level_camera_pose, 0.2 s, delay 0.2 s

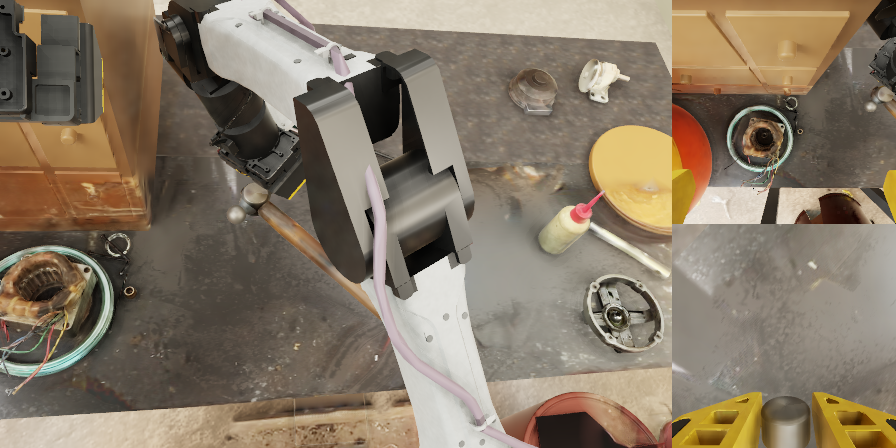R 15 603 389, 35 94 0, 73 -27 -63, 24. L -185 322 263, -5 88 47, 100 0 10, 94. Camera 702, 13 87 48, 99 -14 0
R504651347535594500573473437024 L454580316495588547600500510094

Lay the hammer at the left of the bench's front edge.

R504657349532593480521473406000
